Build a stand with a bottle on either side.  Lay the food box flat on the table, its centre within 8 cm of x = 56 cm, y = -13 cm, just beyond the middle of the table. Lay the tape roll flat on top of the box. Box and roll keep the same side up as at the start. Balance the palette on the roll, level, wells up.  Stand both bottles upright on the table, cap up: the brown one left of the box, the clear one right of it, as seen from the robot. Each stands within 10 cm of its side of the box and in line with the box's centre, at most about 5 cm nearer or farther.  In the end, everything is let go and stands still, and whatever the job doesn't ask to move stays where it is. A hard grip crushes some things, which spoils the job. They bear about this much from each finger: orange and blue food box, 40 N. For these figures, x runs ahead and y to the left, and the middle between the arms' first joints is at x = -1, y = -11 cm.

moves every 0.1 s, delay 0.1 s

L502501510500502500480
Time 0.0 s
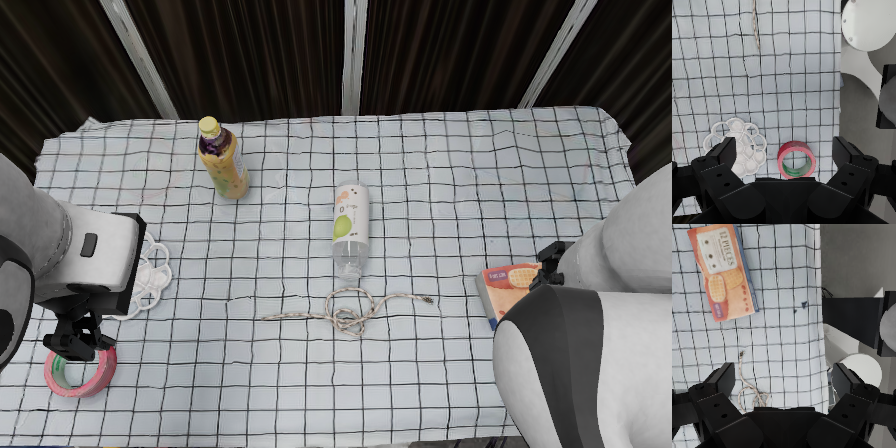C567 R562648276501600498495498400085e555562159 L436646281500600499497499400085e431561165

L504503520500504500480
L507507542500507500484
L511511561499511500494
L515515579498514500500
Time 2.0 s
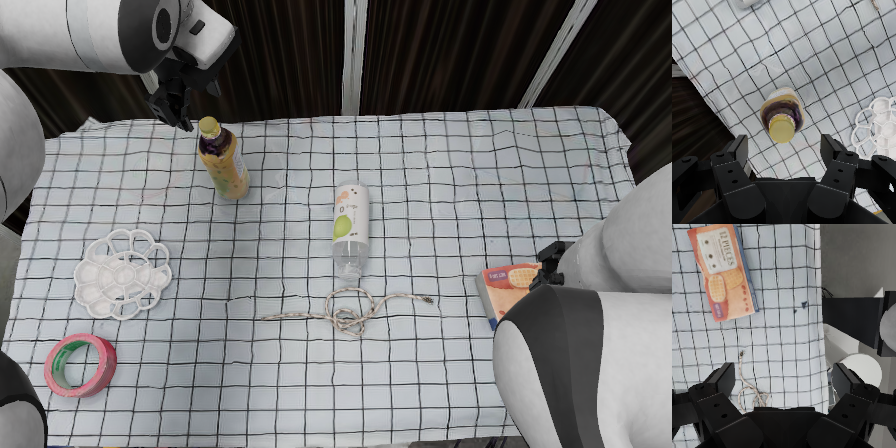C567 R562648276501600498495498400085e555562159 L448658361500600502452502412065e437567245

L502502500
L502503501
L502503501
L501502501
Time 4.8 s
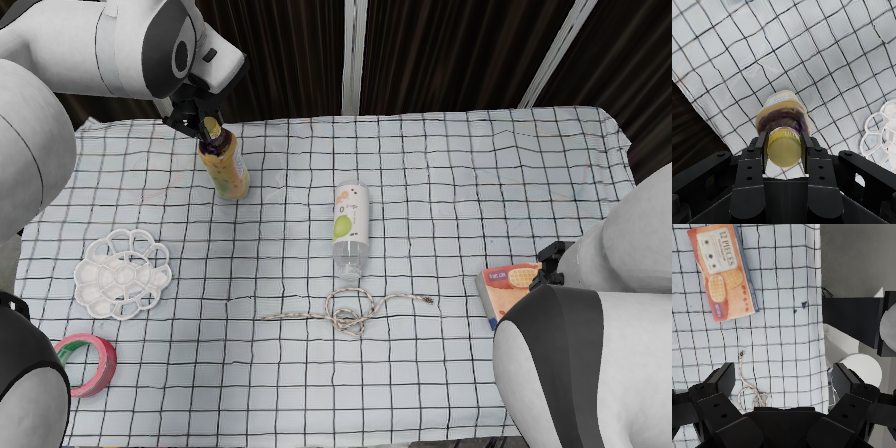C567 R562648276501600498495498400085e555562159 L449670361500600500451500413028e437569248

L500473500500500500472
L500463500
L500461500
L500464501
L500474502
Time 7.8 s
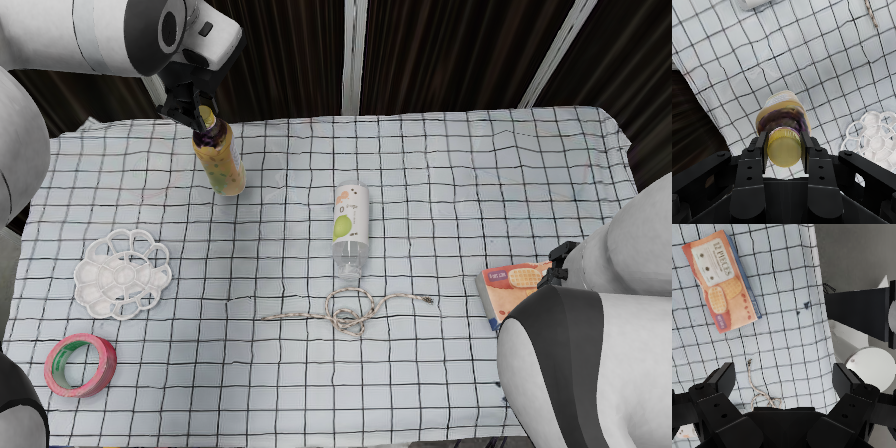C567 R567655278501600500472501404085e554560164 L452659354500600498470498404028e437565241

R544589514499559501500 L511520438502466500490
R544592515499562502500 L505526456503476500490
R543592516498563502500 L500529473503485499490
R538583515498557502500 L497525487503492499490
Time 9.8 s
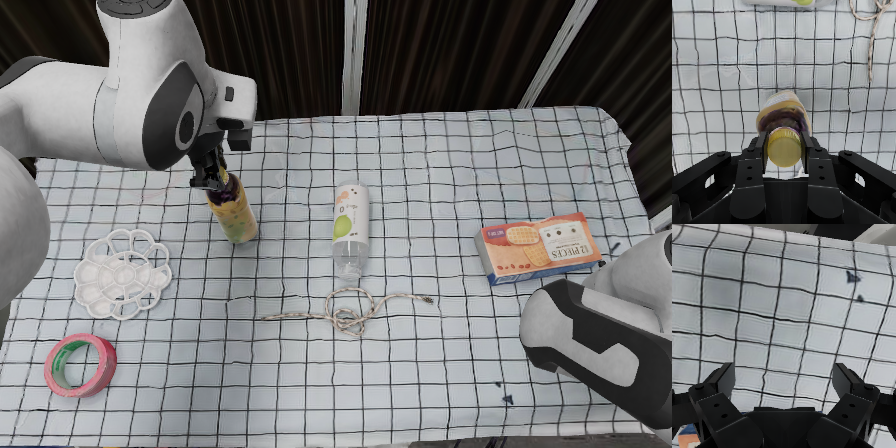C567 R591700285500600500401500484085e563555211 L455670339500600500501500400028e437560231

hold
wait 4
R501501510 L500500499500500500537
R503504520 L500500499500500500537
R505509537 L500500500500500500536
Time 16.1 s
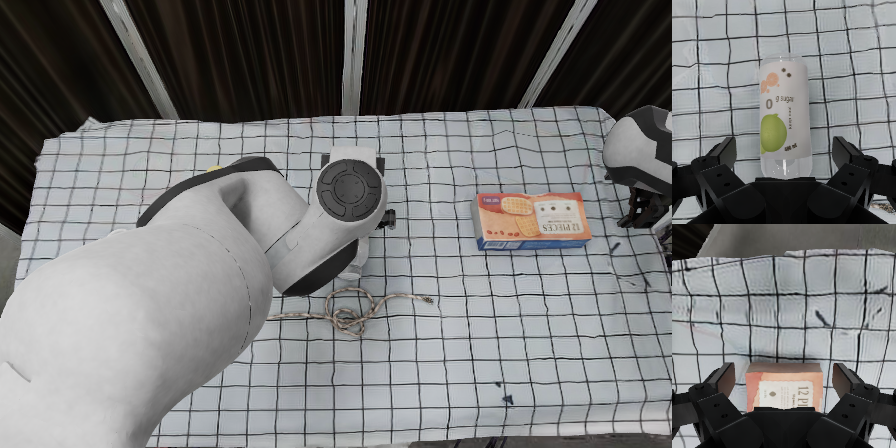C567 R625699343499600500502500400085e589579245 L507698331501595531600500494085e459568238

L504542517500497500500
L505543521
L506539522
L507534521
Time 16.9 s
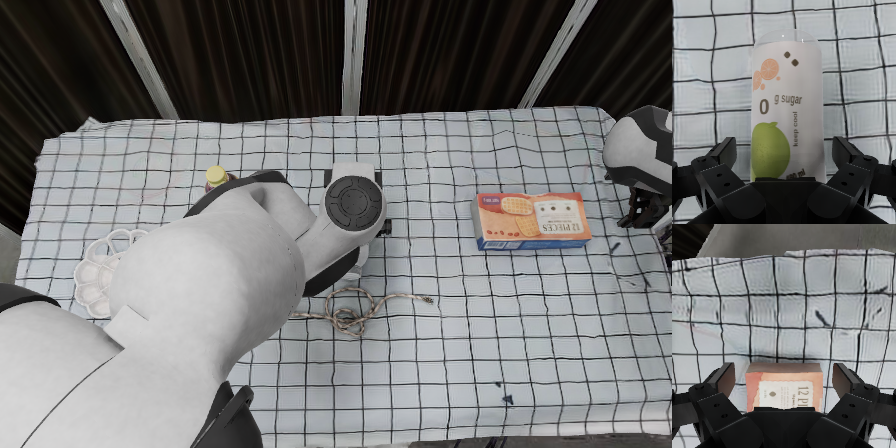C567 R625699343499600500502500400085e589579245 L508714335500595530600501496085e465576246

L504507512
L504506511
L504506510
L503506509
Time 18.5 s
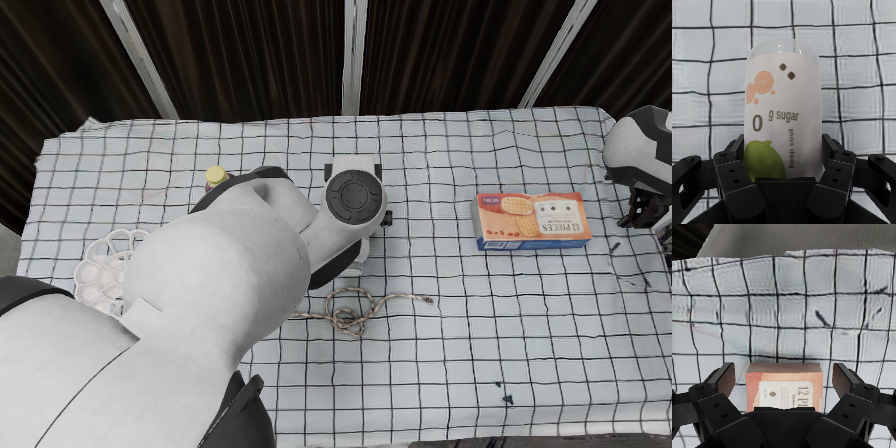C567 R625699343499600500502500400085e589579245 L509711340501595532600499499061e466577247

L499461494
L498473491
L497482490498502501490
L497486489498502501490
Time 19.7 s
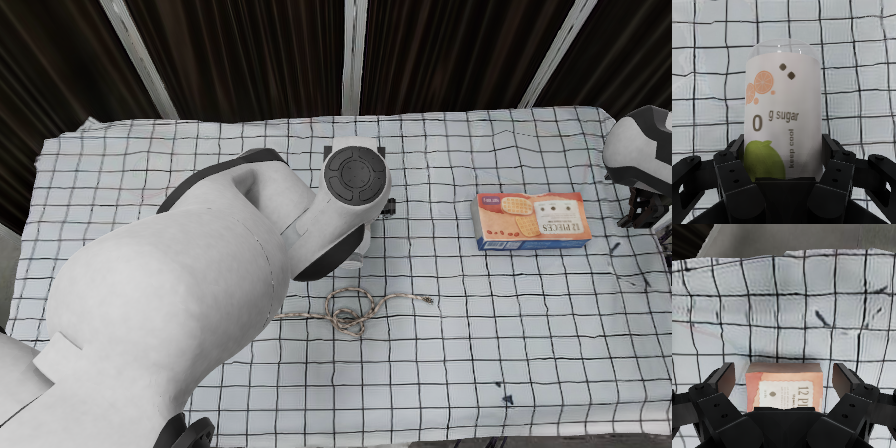C567 R625699343499600500501500400085e589579245 L508700338501595531600500497061e461571241

L501503501
L502503502
L502502503
L502502503
L502502503
L502502503
L502502503
L502501504
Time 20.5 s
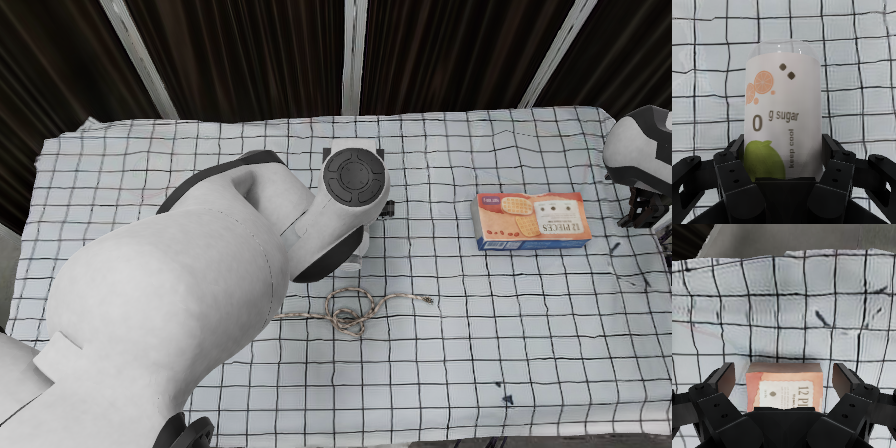C567 R625699343499600500501500400085e589579245 L508701337501595530600500497061e461571241

L502500504
L502500503
L501500502
hold
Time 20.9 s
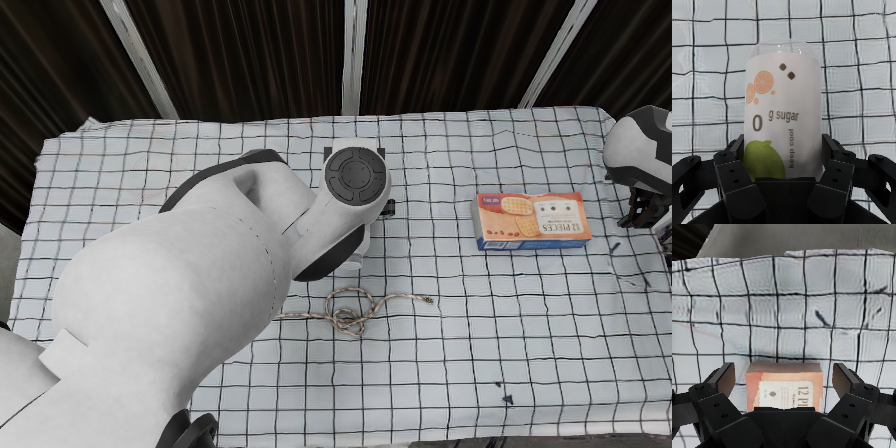C567 R625699342499600500501500400085e588579245 L509701338501595531600500497061e461571242

hold
hold
R501511500500500500478 L500498496498497496490
R503523500500500500478 L500497492496493493490
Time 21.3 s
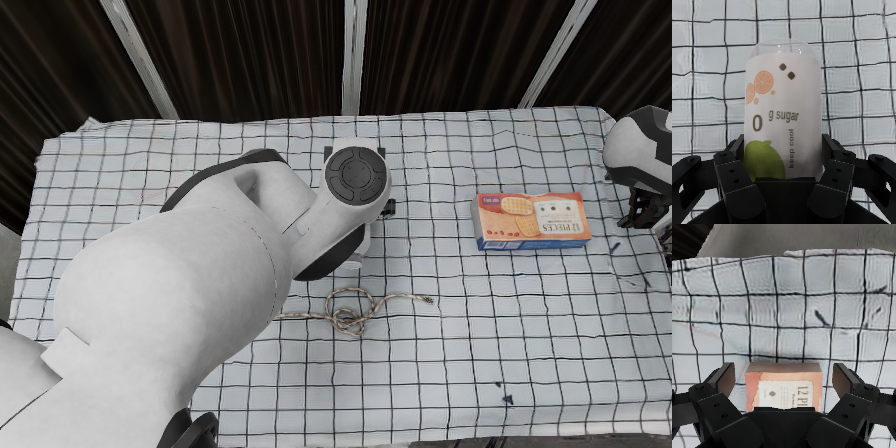C567 R625699342499600500501500400082e589579245 L509701338501595531600499498061e461571242

R504540501500500500481 L499494485492487486490
R508554503501500499490 L497490478489482482490
R505554505 L493486472487478478490
R500548507 L490483468486477476490
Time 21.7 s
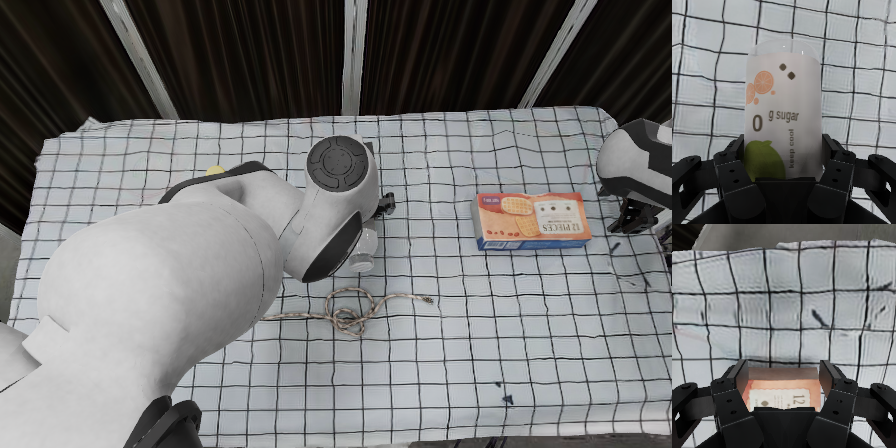C567 R625709340497600499501499400063e590582247 L510701335513597522597483518061e456570243

R493532508 L488481466486476475490
R487518509501499497500 L487480465486476475490
R479509509501499497500 L486481466485475476490
R472505508501499496500 L486481467485475476490
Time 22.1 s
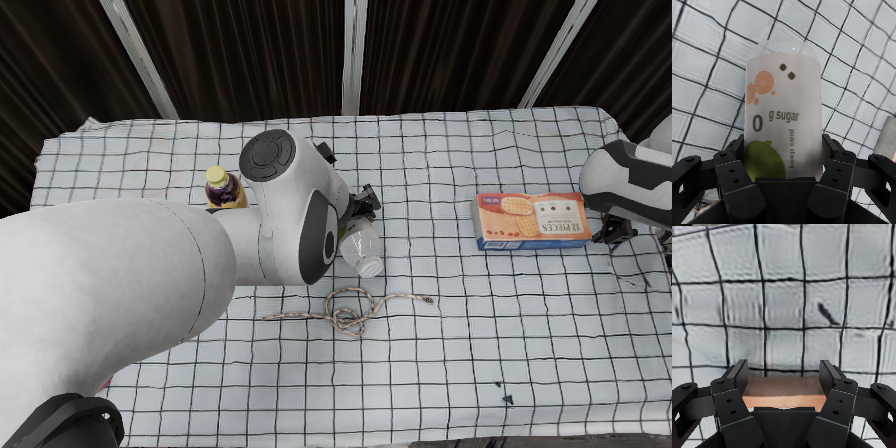C567 R620716341496600499500499400063e590585250 L508697329536592514580462547061e448567242

R462504506501498496500 L487482468484476476490
R454503504501498496500 L488481468484477475490
R448501502501498497500 L487480470484477474490
R446500501501498497500 L487479472485477474490
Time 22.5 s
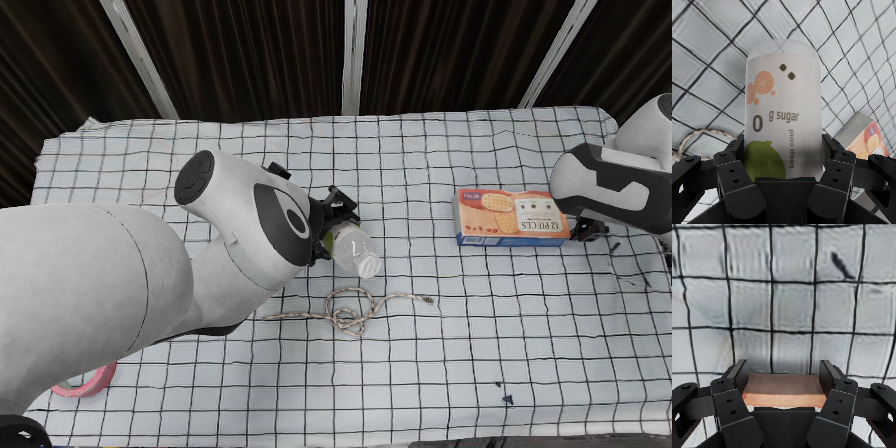C567 R607717342497600499501499400063e586584251 L504694323555582513551455573061e441564239

R446499500501498497500 L486479474485477474490
R447499499501498497500 L486478475485476473490
R447500499501499497500 L486478477485476473490
R447500500502499497500 L484477478485476472490
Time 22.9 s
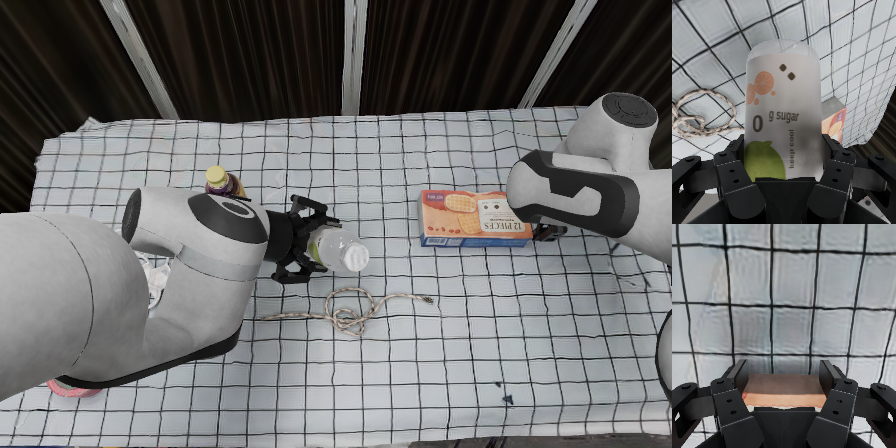C567 R590717342497600498501498400063e579581252 L498691319571568519515459590061e437561235

R447500500502499497500 L483477480485476472490
R447500500502499498500 L481477482485475472490
R447500500502499498500 L479476483485475472490
R447500501502499498500 L479475484484475471490
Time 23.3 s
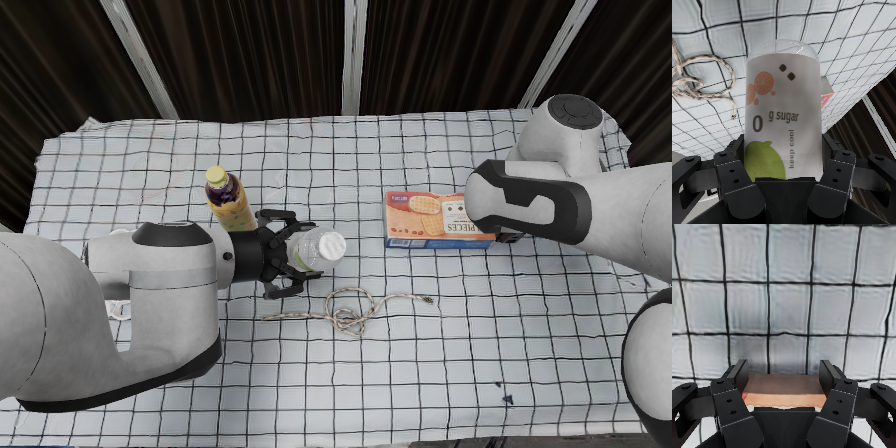C567 R572717341497600498501498400063e572579252 L492688317580551531481473594061e434560231

R447500501502499498500 L481476486486477473490
R447500502502499498500 L483476487487479475490
R446500502502499498500 L488479489490485480490
R446501502502499498500 L492480490493489484490
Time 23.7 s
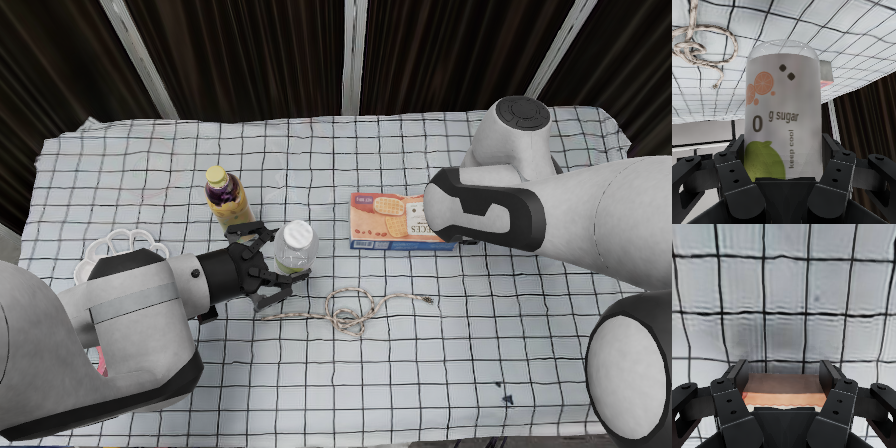C567 R556716340497600497501497400063e566578253 L485685315581538544455493589061e432559229

R446501502502500498500 L498482491496494488490
R446501502503500498500 L501483492498497491490
R447501503503500498500 L504484493499499493490
R448501504503500498500 L504485493500500494490
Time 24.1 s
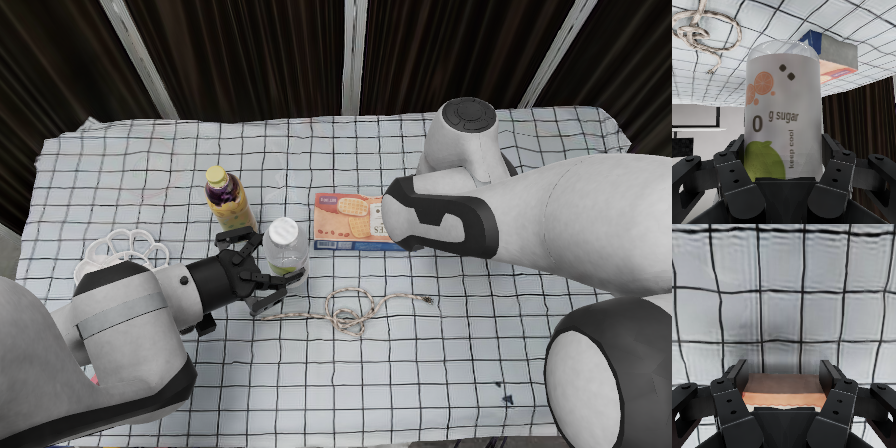C567 R538716339498600497500497400063e559578253 L483684314581535547450499587061e432558228

R458502505502500498500 L504486493500500495490
R467502507 L504486493500500495490
R482502509 L503489494500500496490
R492502511 L501492495
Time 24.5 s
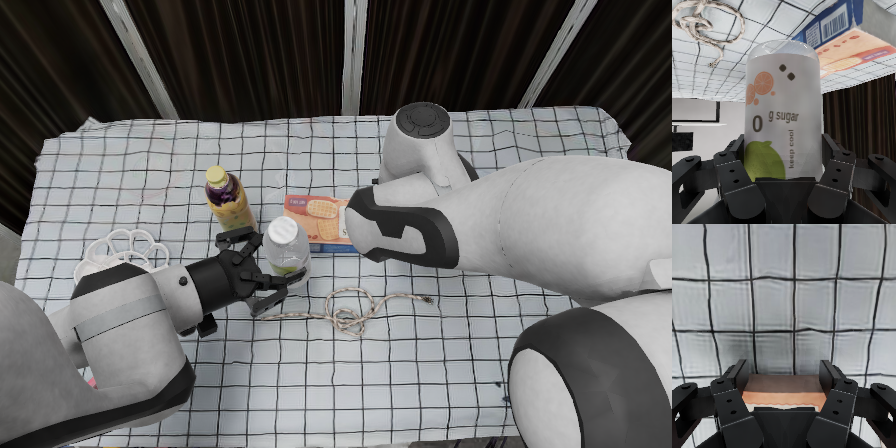C567 R526716338498600498499498400063e555578253 L484682313582532547450501587061e432558226

R499503511 L500495497
R500503511
R500503510
R500504510 L500501501
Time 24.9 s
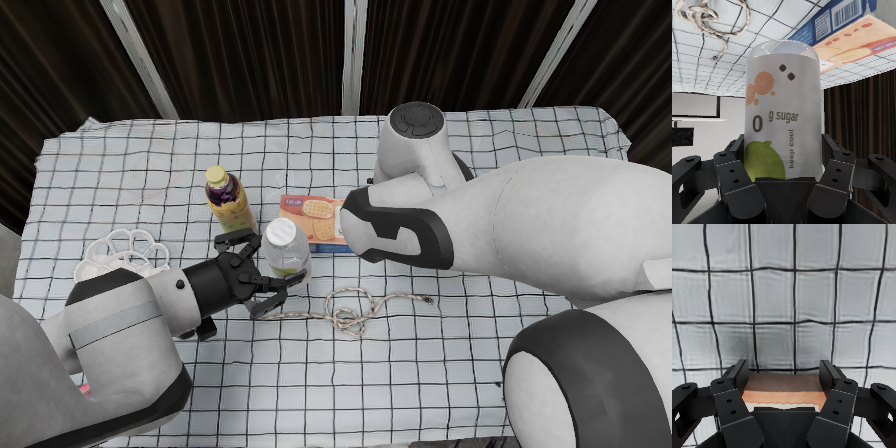C567 R526716338498600498499498400063e554578253 L484680312582531547450501587061e433557224

R500504509 L501502502
R500505507 L501502502
R499506504 L501502502
R499505502 L501502502
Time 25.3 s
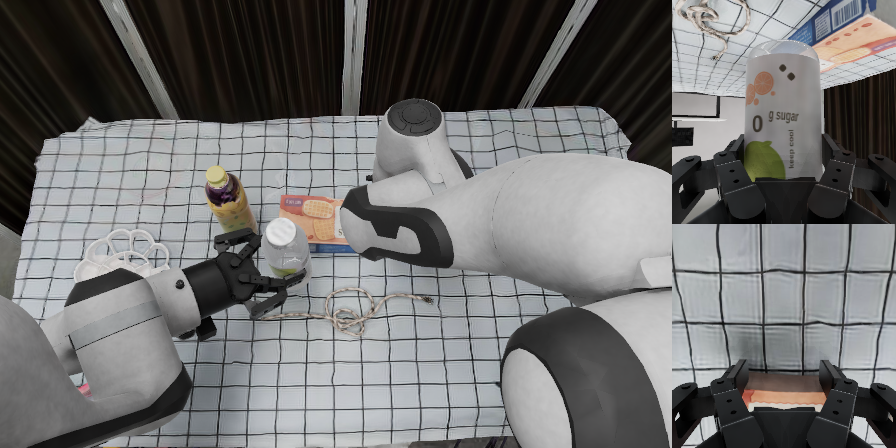C567 R526716340499600499500499400063e554579254 L484680312582531547450501587061e433557224

R499503501 L501502502
L501502502
L501502502
R500498499 L501502502
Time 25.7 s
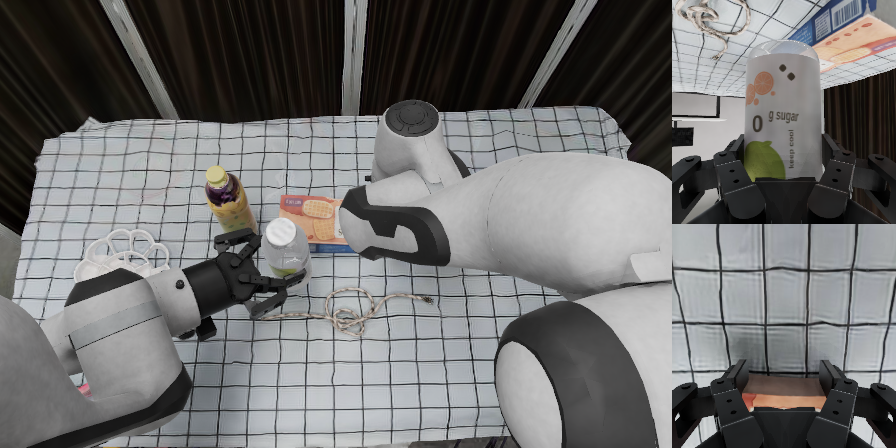C567 R526717341499600499500499400063e553580255 L484680312582531547450501587061e433557224

R500498499 L501502502
R500498499 L500501502
R500498499
R500498499
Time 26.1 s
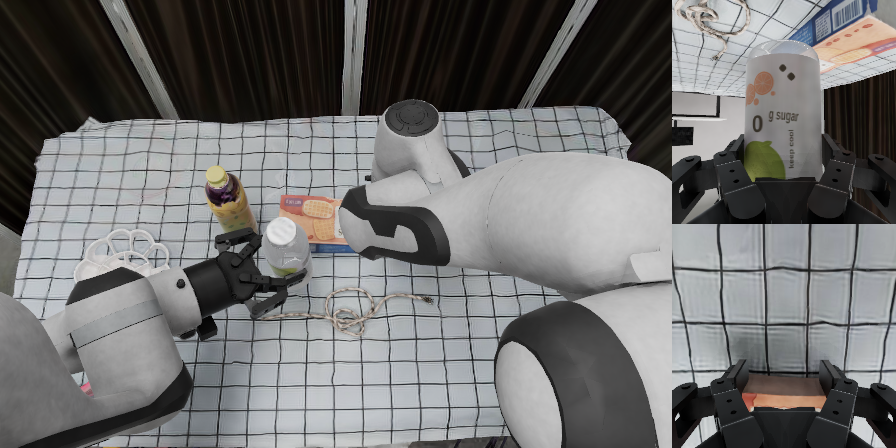C567 R526717341499600499500499400063e554580255 L484681313583531547450502587061e432557225

R500498499
R500498499
R500498499
R509493499
R517488498
R532475488 L509500503
R544464476 L518499508
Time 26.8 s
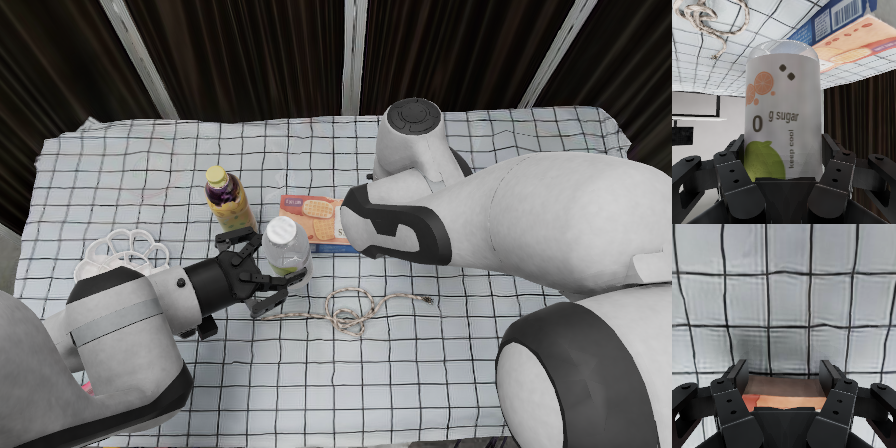C567 R528715342500600500499500400063e555578253 L484681313583531547450501587061e433557225

R555453461 L538498517
R560445449 L555498524
R559441441 L570500530
R558440437 L578502534
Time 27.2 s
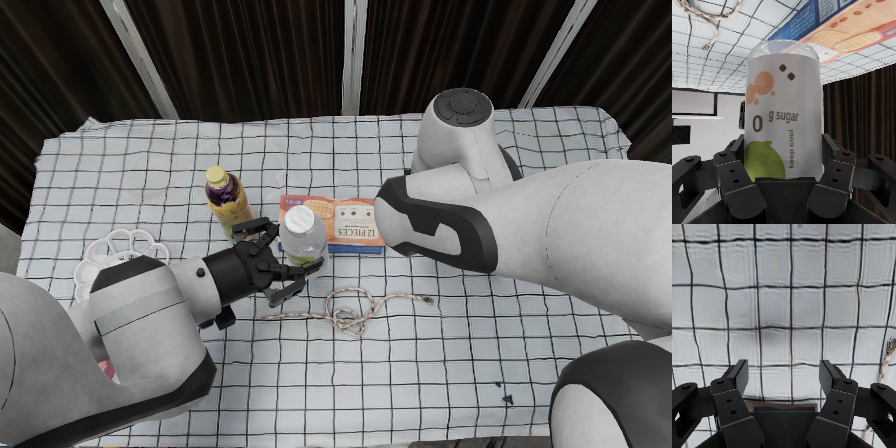C567 R546702334501600500498500400063e559569241 L496679319582530548449501586061e435559229

R556441436 L580508537
R555443436 L579514539
R554444437 L577522541
R555445438 L576529541
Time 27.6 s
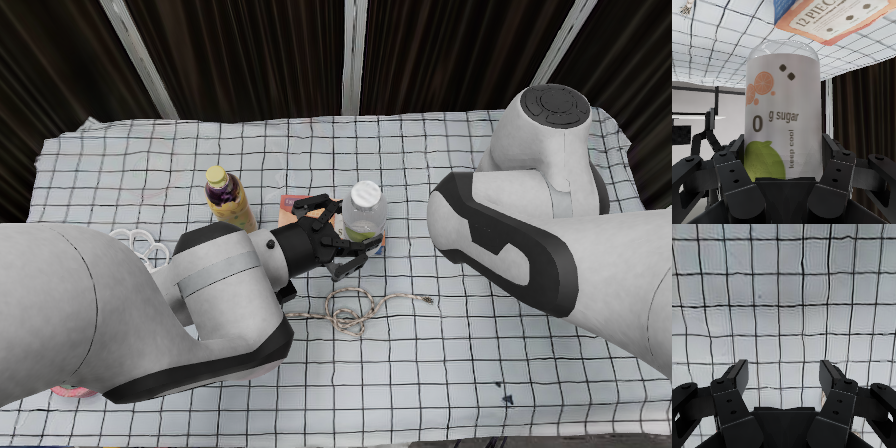C567 R563685320501600499499499400063e559559222 L519679328583530547450501587061e439564240

R554447440 L569535539
R552450442 L564539535
R543457448 L548543528
R535464455501498502500 L535545523
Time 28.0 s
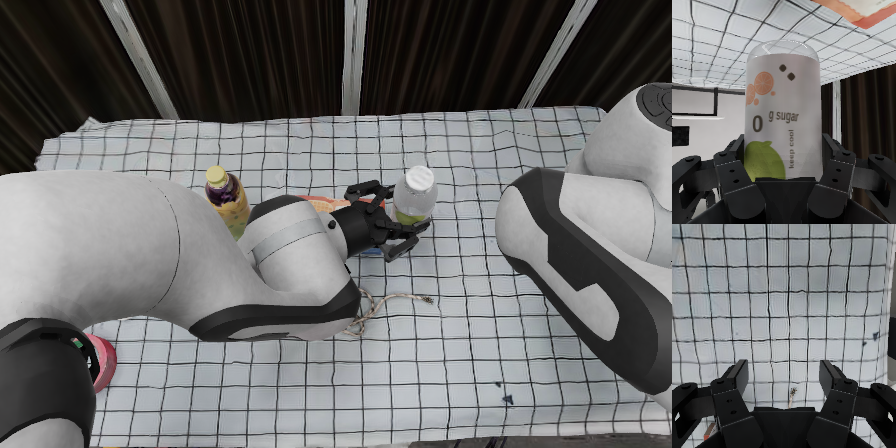C567 R581669306502600499498499400063e557554203 L537688337583530547451501587061e443575254

R524475465501498503500 L521539516
R515484472501498503500 L512532511
R507493481501498503500 L507523506
R501500486500499503500 L506515504
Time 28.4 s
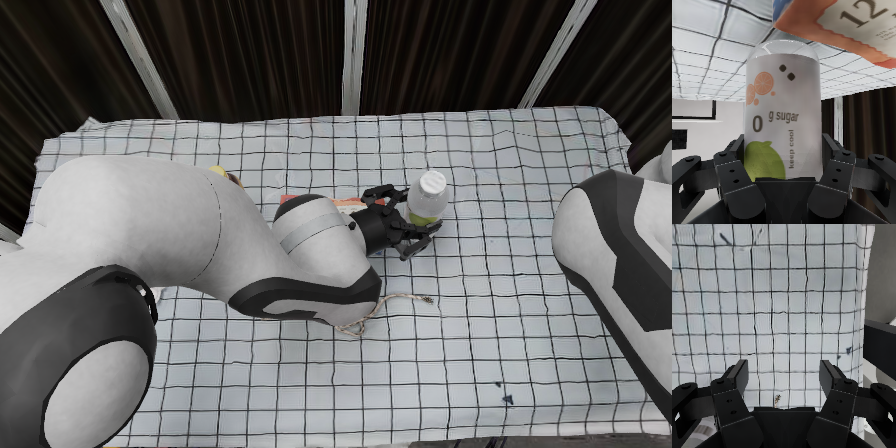C567 R588661299502600499499500400063e554553193 L541699341583531547450502587061e446584263

R498503490500499503500 L507507502
R497504491500499503500 L507501500
R498504492500499503500 L507499499
R498503493500499503500 L506499498
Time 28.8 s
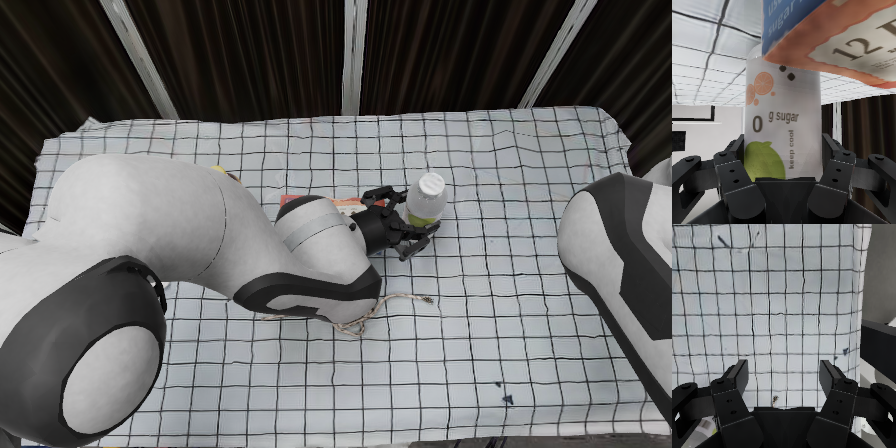C567 R588661298501600499499499400063e554554192 L541701341582531547450502586061e446587264

R499502494 L506499498
R499501495 L506499498
R499500497 L505500498
R499499499 L503500499
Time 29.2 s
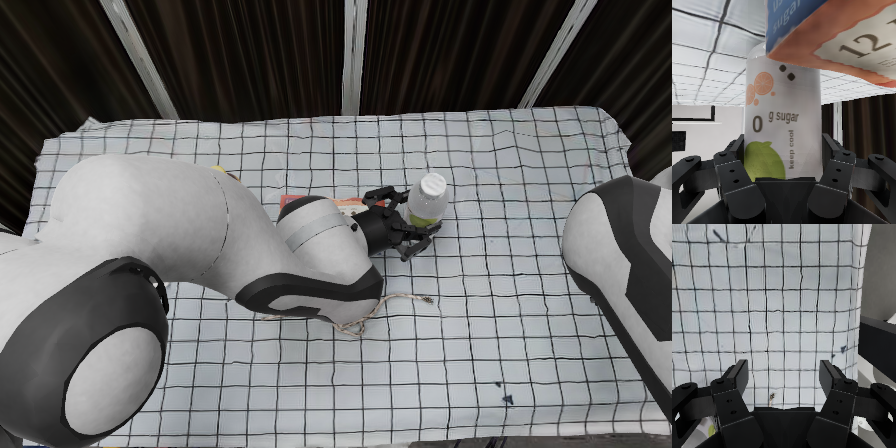C567 R588662297499600499500499400063e554554192 L542701341583531547450501587061e447587264

hold
hold
hold
hold
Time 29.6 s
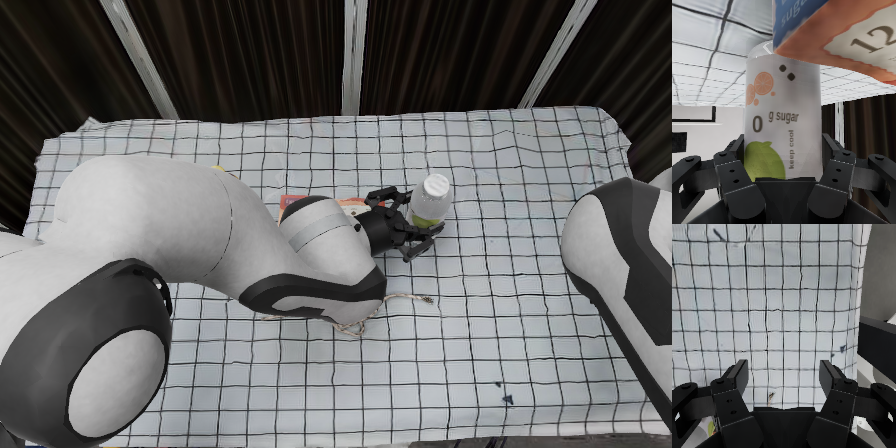C567 R588662297499600500500500400063e553554191 L542701341582531547450501587061e447587264

hold
hold
hold
L500499500500500500524
L500499500500500500524
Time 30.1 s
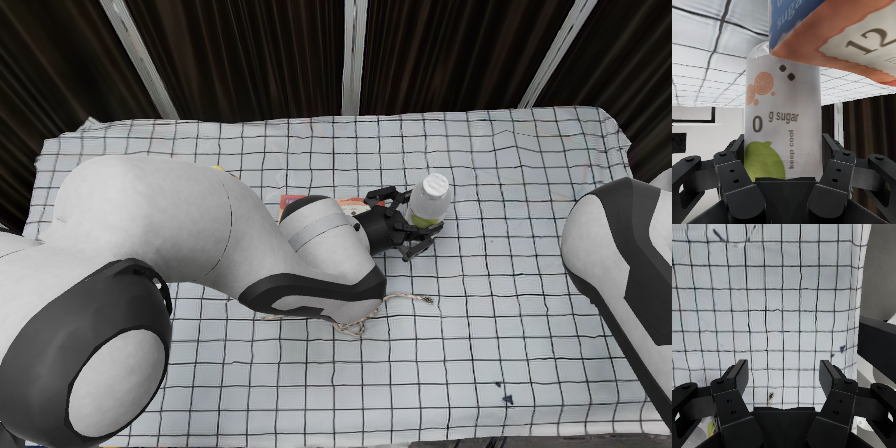C567 R588662297499600499500499400063e553554191 L542701341582531547450501587061e447587264

L500499500500500500524
L500501498500500500516
L490500490499500501506
L480498484
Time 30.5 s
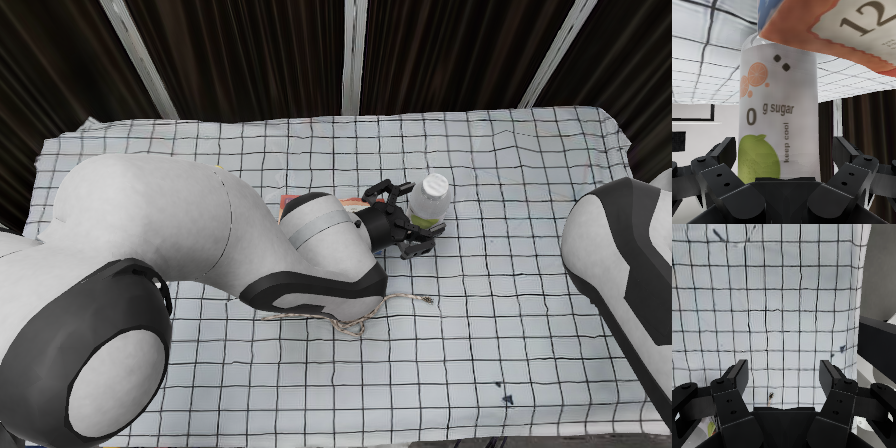C567 R588662297499600499500499400063e553554191 L543700342582531548450501586085e447586264

L463491474
L448483467
L435481462500503503500
L427481457500506506500
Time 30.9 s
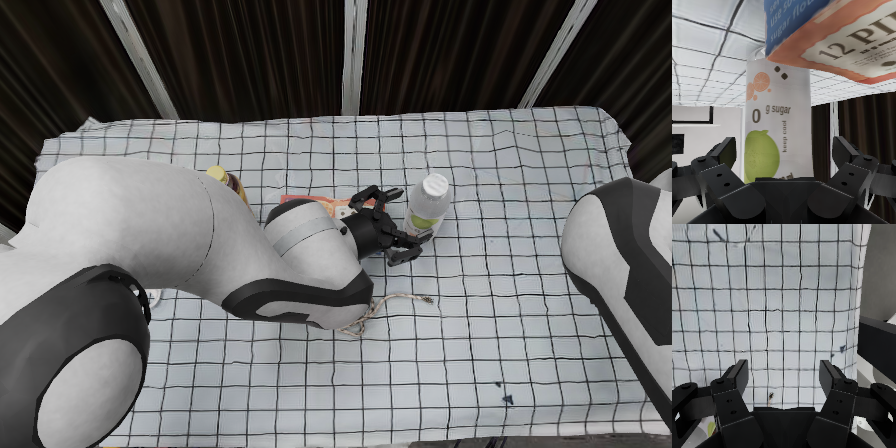C567 R588662297499600499500499400063e553554191 L532698338581533549449500586085e443580259

L418487454500512513500
L412492452499516518500
L407497452498518523500
L405501453497518526500
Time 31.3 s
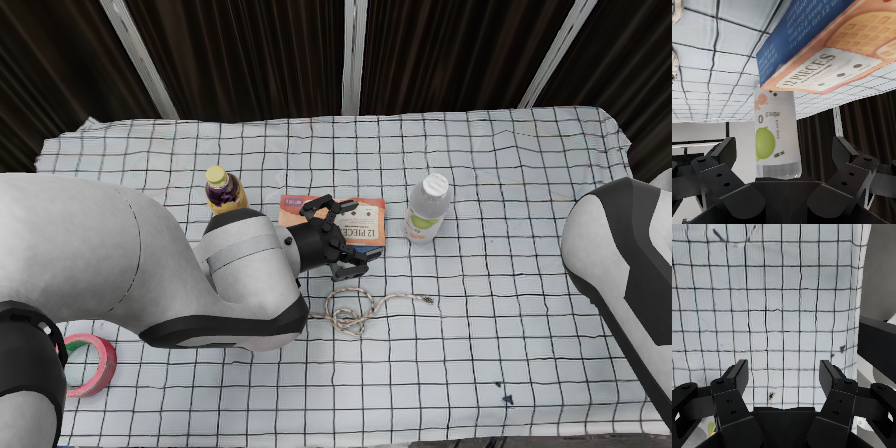C567 R588662297499600499500499400063e553554191 L508696328581545538462491592085e436570248

L406502453497518527462
L407502453498518528462
L407503453498518528466
L407504453498518528476
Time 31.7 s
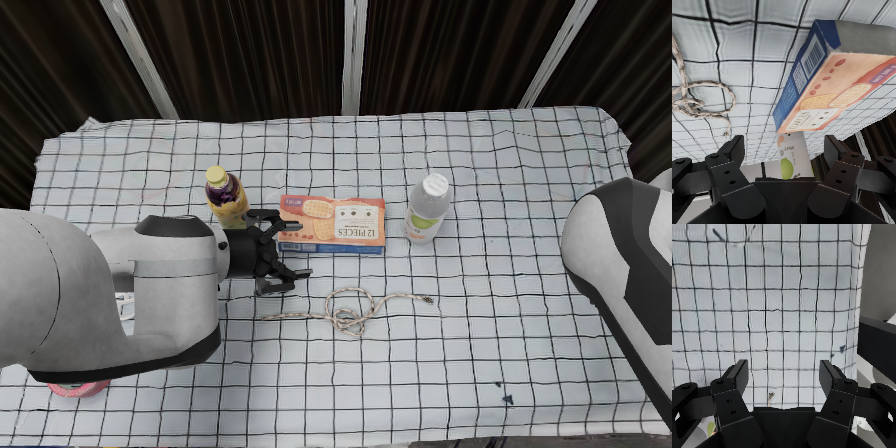C567 R588662297499600499500499400063e553554191 L481697318571566524484483597061e433562236

L407505453497518528486
L407505454497517528495
L407505455498517529500
L408505455498517529500
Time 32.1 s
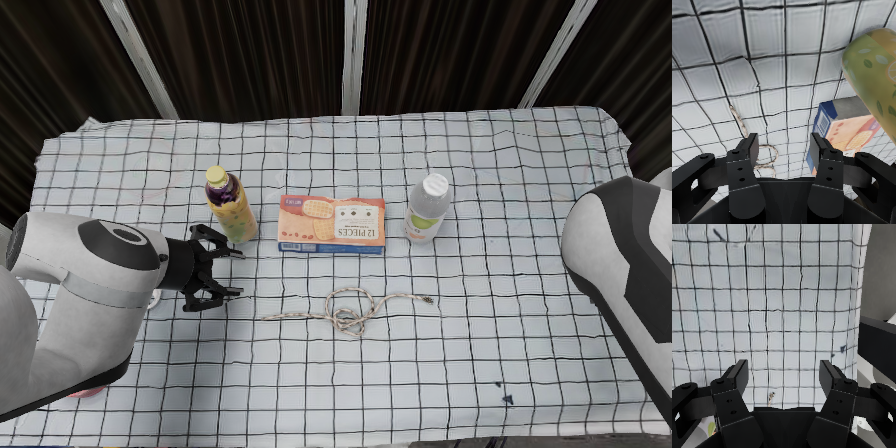C567 R588662297499600499500499400063e553554191 L453699308553584512508482598046e431558226

L408505456498517529500
L408505456498517529500
L410505457499517528500
L412506458499517527500
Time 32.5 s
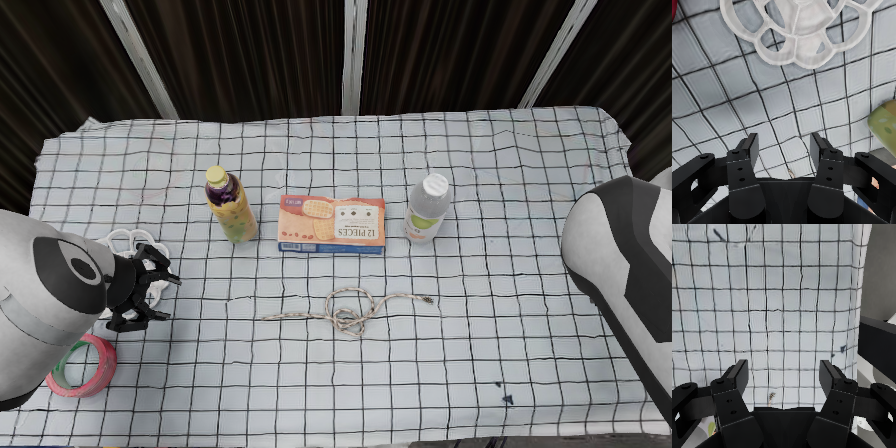C567 R588662297499600499500499400063e553554191 L425700298528596504531488594046e430556218

L423505462499515524500
L434505466499512521500
L452504474499509516500
L466504479499507512500
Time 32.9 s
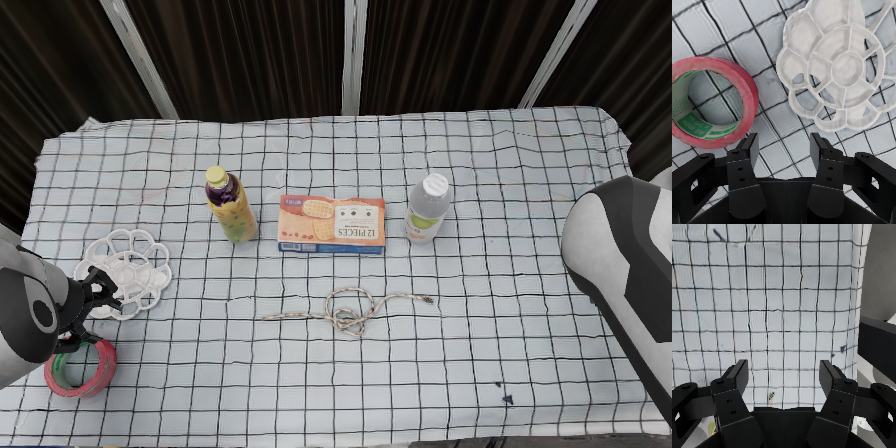C567 R588662297499600499500499400063e553554191 L403701289507600501546496589046e428555214

L481503485500504508500
L491503489500502505500
L496502491500500503500
L498502491
